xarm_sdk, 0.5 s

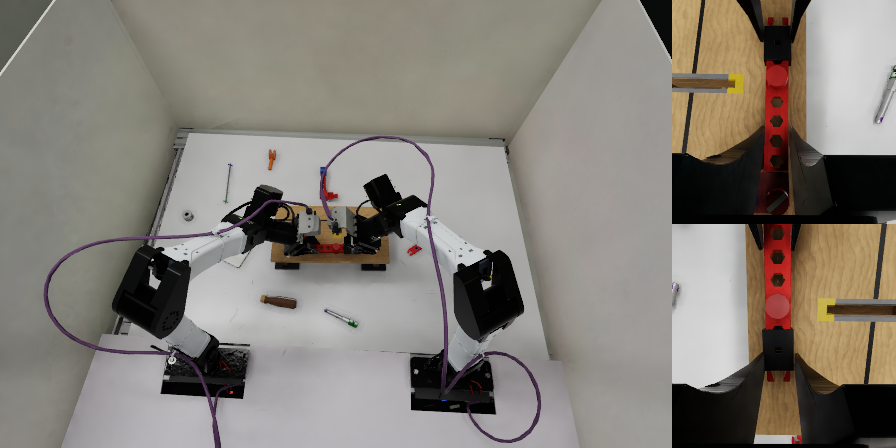R 295 -52 102, -3 64 -77, 100 5 1, 27. L 290 49 103, 5 -87 -49, -100 -5 -1, 22. Camera -108 -23 984, 47 2 -88, 5 -100 0
right.set_servo_cartesian([294.9, -51.8, 102.2, 179.5, -39.8, 93.2])
right.set_gripper_position(271)
left.set_servo_cartesian([289.9, 48.8, 102.8, -178.9, -60.7, -88.1])
left.set_gripper_position(218)

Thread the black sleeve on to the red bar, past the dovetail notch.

right.set_servo_cartesian([294.3, -44.6, 102.2, 179.3, -39.9, 93.2])
right.set_gripper_position(151)
left.set_servo_cartesian([288.9, 46.9, 101.8, -179.2, -60.7, -87.9])
left.set_gripper_position(94)
